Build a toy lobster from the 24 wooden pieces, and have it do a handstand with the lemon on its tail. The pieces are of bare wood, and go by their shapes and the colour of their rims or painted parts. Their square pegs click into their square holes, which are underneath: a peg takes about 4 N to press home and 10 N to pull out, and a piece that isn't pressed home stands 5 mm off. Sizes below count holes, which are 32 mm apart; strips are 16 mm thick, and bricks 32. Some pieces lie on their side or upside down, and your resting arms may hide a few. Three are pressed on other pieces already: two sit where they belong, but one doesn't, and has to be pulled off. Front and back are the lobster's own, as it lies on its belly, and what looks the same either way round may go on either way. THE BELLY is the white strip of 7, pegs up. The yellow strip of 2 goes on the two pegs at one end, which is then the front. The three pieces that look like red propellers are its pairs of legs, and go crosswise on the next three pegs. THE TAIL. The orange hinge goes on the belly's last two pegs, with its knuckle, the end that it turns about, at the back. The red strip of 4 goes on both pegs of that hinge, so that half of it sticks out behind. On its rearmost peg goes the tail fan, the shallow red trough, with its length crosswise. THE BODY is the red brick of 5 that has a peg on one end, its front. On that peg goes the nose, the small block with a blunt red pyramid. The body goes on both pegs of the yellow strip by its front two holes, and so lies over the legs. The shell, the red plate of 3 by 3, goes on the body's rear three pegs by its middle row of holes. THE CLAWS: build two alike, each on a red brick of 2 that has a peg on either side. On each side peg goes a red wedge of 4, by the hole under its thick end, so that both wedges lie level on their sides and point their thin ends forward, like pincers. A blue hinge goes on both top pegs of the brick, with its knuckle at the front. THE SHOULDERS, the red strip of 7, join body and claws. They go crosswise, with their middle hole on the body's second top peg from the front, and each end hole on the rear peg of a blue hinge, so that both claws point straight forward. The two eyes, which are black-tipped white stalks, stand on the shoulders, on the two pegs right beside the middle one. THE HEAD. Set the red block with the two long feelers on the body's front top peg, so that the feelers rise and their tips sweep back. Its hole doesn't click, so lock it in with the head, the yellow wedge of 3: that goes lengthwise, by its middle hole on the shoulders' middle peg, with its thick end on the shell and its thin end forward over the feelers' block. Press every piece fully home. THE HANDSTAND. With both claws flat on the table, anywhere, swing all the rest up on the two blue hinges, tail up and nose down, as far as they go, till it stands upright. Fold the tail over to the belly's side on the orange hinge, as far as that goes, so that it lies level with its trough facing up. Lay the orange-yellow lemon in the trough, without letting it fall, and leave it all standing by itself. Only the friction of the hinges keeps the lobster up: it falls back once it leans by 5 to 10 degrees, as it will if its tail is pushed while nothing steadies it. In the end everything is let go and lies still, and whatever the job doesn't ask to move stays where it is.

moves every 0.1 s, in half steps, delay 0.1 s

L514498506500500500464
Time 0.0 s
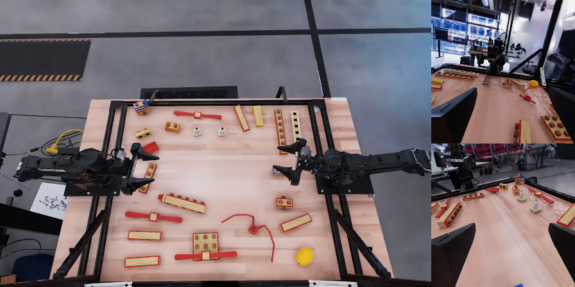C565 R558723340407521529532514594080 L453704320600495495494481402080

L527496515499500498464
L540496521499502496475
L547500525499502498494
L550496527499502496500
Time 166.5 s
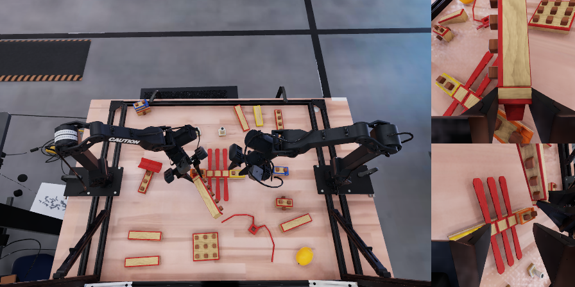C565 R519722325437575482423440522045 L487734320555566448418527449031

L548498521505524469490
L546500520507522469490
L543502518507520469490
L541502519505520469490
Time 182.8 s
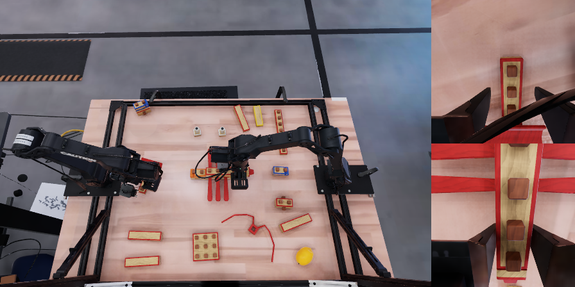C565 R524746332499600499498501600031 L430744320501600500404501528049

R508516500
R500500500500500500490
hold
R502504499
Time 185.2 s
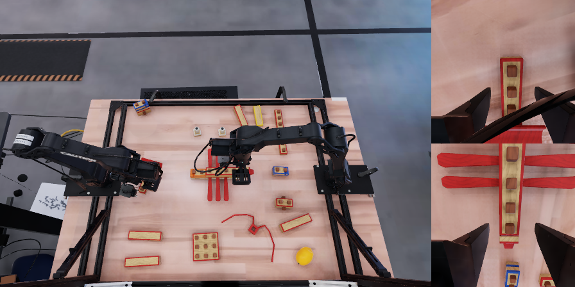C565 R525731332499600499498501600049 L430744320501600500404501528049

R531504507
R547508511499502498500
R562510512
R574516511501504498500
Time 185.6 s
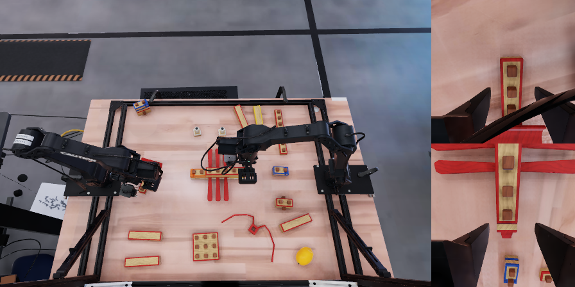C565 R532732334499600499499501600049 L430744320501600500404501528049

R581520511
R589526511
R591530510499502498500
R590534508499504498500
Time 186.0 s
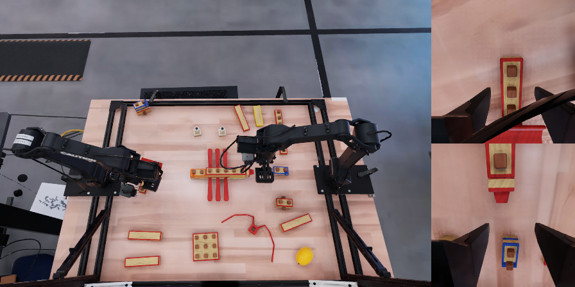C565 R548735335500600500501500600049 L430744320501600500404501528049

R585534503
R575534500500502500500
R565532499
R550526499499502498500
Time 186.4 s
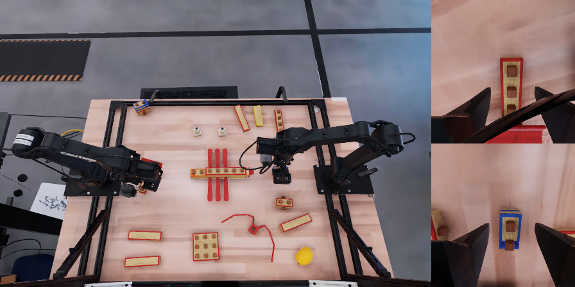C565 R565742336500600499503501600049 L430744320501600500404501528049

R530516501
R513506500
hold
hold
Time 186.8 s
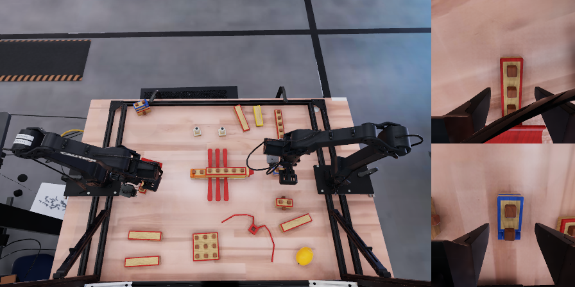C565 R570744336501600499504501600049 L430744320501600500404501528049

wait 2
L500510500
L500518500
L498526501
L500526500
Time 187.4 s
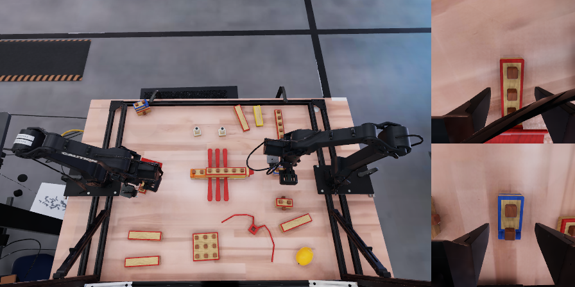C565 R570744336501600499504501600049 L430746320501600500404501528049

L498526501
L500524500
L498516499
L499512498
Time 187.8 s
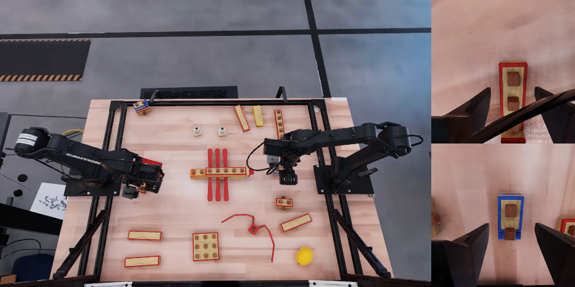C565 R570744336501600499504501600049 L430751320501600500404501528049

L500512500
L498514501
L500512500
L498510501
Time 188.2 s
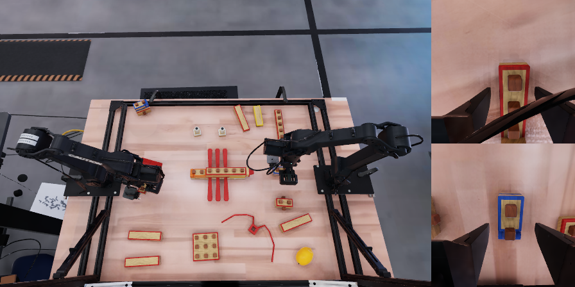C565 R570744336501600499504501600049 L430753320501600500404501528049

L500510500
L498512501
L498508501
hold
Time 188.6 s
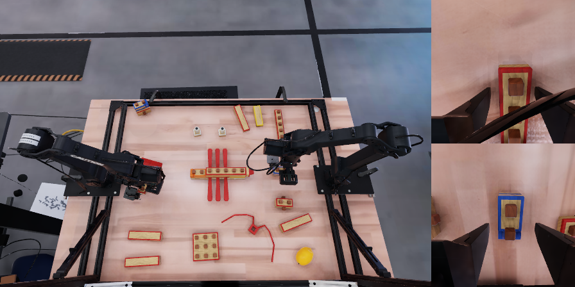C565 R570744336501600499504501600049 L430755320501600500404501528049

hold
L499500498501500502460
L498500499501500502460
L500500500500500500463
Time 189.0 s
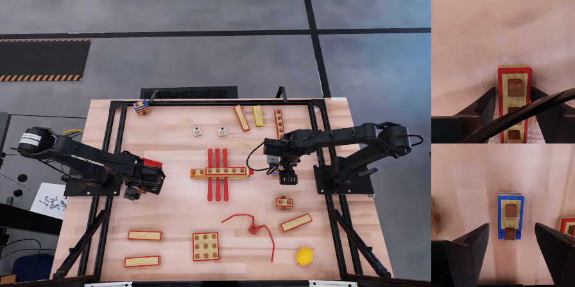C565 R570744336501600499504501600049 L430755319500600500404500528034

L500500500500500500470
L500500500500500500470
L500500500500500500470
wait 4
L502474501500498500490
L504446501500494500490
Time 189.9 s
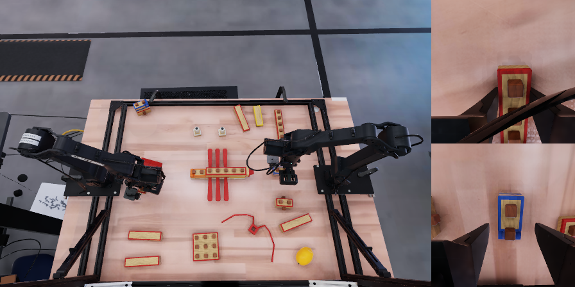C565 R570744336501600499504501600049 L430755320501600500404501528031

L518442505500480500490
L531452507500468500490
L541470511500460500490
L541482511500460500490
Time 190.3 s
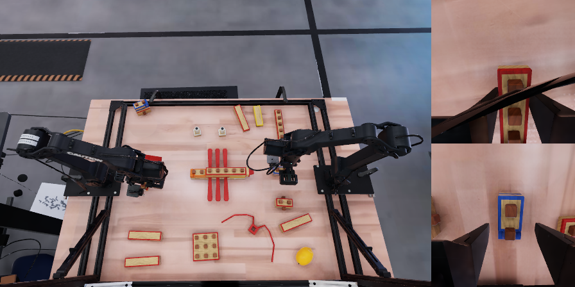C565 R570744336501600499504501600049 L435745320500600500401500513031

L541488511500460500490
L542490508498460501490
L542490508498460501490
L543490510500458500490
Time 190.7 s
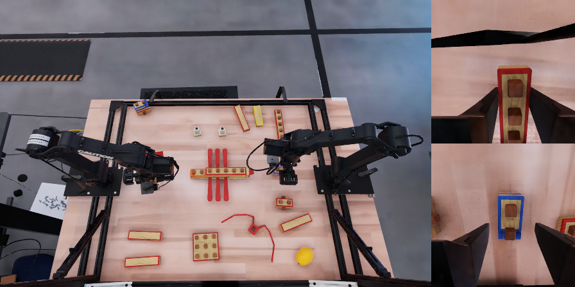C565 R570744336501600499504501600049 L443742322500600500401500485031

L541490511500458500490
L541490511500460500490
L542488508500460500490
L542490508500460500490
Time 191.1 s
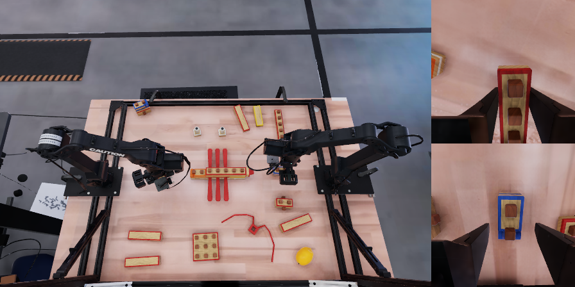C565 R570744336501600499504501600049 L452740324500600500410500457031

L541490511498458501490
L541490511498460501490
L540490509500460500490
L542490508500460500490
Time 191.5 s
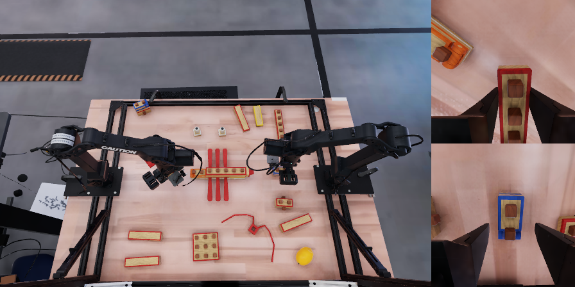C565 R570744336501600499504501600049 L460739326500600500425500434031

L543490510500458500490
L541488511498458501490
L540488509498460501490
L540490509500460500490
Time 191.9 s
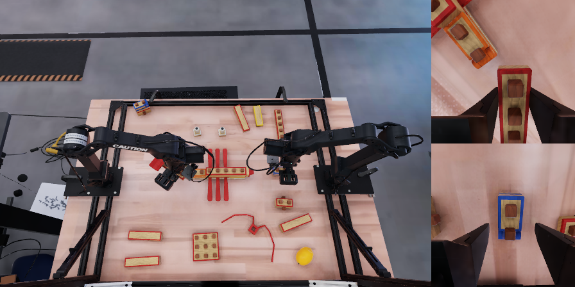C565 R570744336501600499504501600049 L468737328500600500447500415031

L536492508500466500490
L530494508500470500490
L527492506500474500490
L526492504500474500490
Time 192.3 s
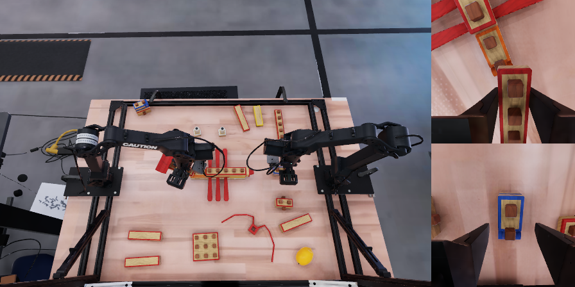C565 R570744336501600499504501600049 L475735329500600500468500405031

L526494504498476501490
L527494506500476500490
L525496507500474500490
L525496505500474500490
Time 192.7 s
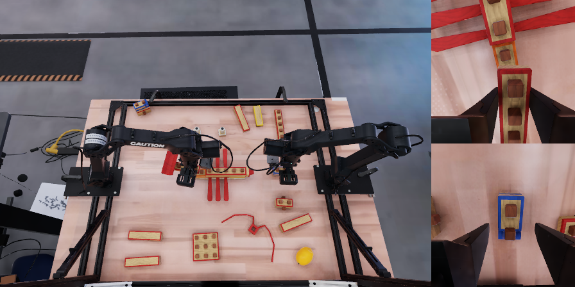C565 R570744336501600499504501600049 L481734331500600501485500401031

L516498504498484501490
L511506503498490501490
L511512501500490500490
L511512501500490500490
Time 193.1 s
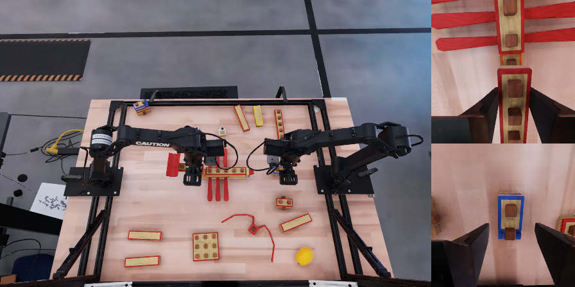C565 R570744336501600499504501600049 L484734331499600500496500400031

L507510502
L502510501
L502512499
L500512500
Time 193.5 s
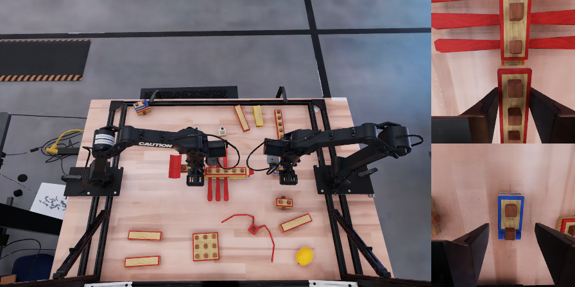C565 R570744336501600499504501600049 L485737332499600500500500400031

L502512499500498500490
L502508499
L500504500
hold
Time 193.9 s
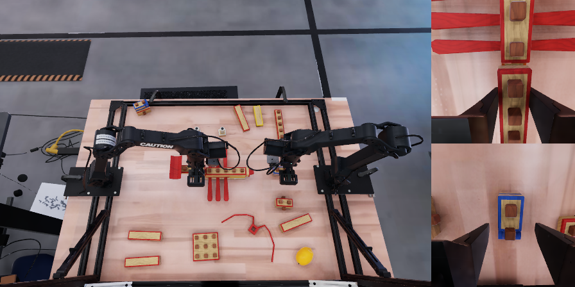C565 R570744336501600499504501600049 L485738332500600500501500400031

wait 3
L499504496
L498506494499500498490
L501508496
L501510498
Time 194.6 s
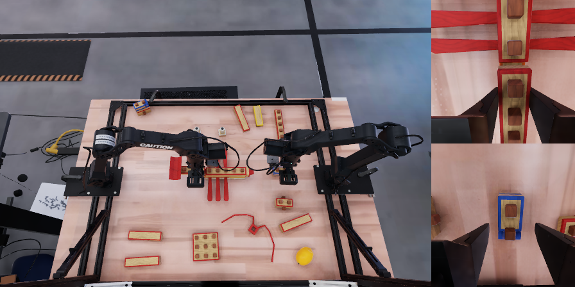C565 R570744336501600499504501600049 L485739331500600500501500400031

L500508500
L500508500
L500506500
L500508500
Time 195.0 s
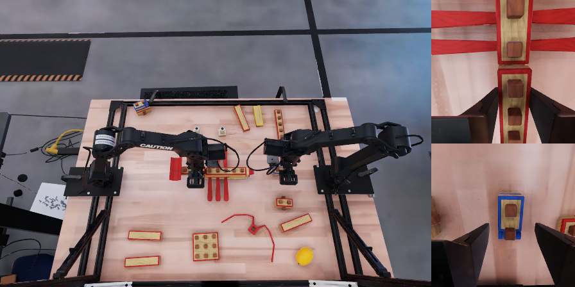C565 R570744336501600499504501600049 L485741331500600500501500400031

L500512500
L500512500
L498514501
L496516499499500502490
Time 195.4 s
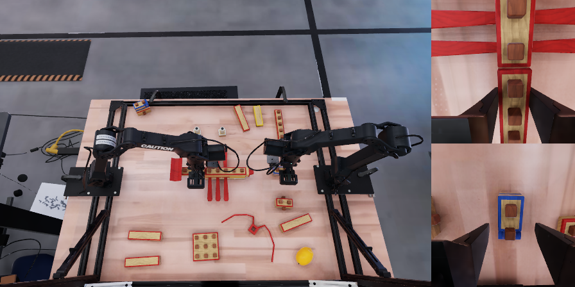C565 R570744336501600499504501600049 L485742331501600500501500400031

L496518499
L494516500499500504490
L494516500
L492518500500500506490
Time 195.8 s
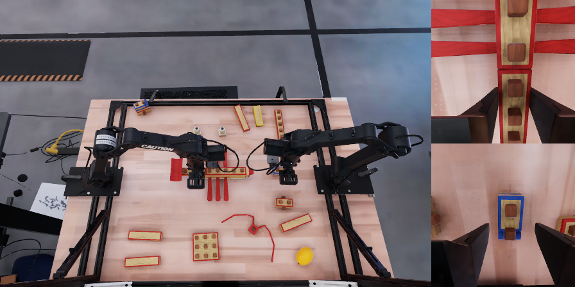C565 R570744336501600499504501600049 L485744331501600500501500400031

L500500500500500500490
L500500500
L498506499
L498506501
L498506501
L498506501
L498502501501500502519
L498498501501500502519
L498500499501500502517
hold
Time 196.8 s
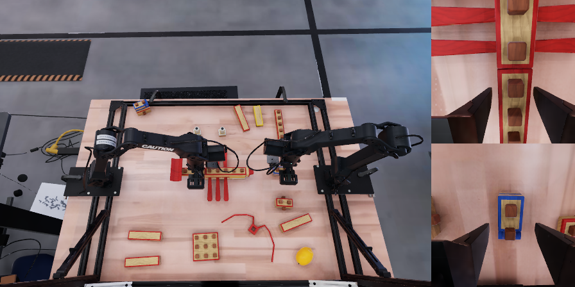C565 R570744336501600499504501600049 L485744331500600500501500400047

hold
hold
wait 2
L499474498
L500448494
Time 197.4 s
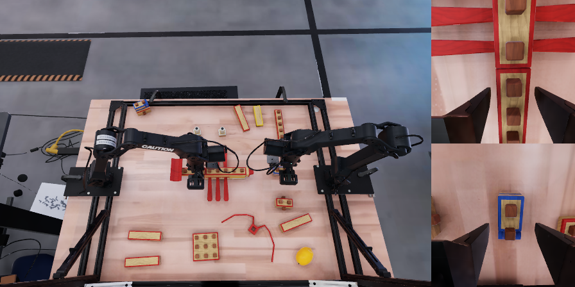C565 R570744336501600499504501600049 L485743330500600500501500400049

L503442474501500498500
L505452455
L506468446501498496500
L506480444
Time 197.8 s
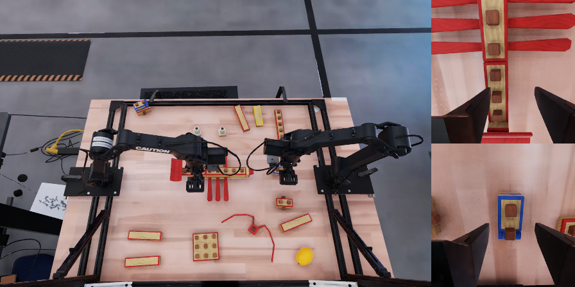C565 R570744336501600499504501600049 L485733324501600501501501400049

L506488444501498496482
L508488443503498495482
L508490443503498495489
L508488443
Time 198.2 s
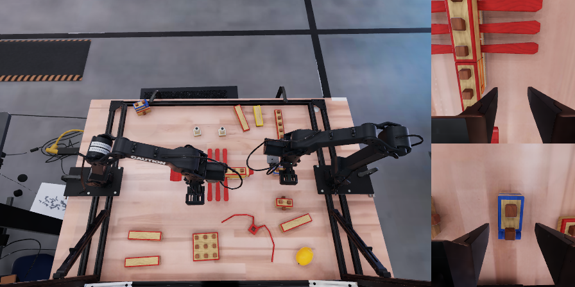C565 R570744336501600499504501600049 L487731313504600502502502400032

L506492444499498498500
L507494441501498496500
L507496441
L507498441501500496500
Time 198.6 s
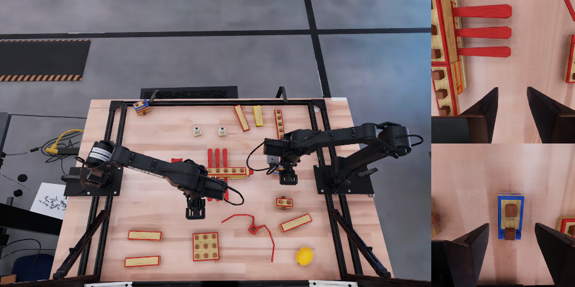C565 R570744336501600499504501600049 L488729301507600503503503400032

L508500443499500496500
L508504443499498496500
L507506441498498494500
L507508441
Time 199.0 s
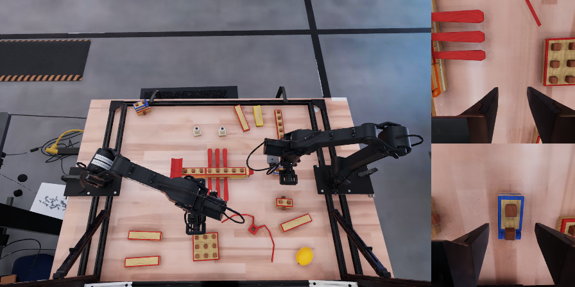C565 R570744336501600499504501600049 L489729290510599503503503400032

L508510443499498496500
L508510445499498496500
L506510452499498496500
L506508456
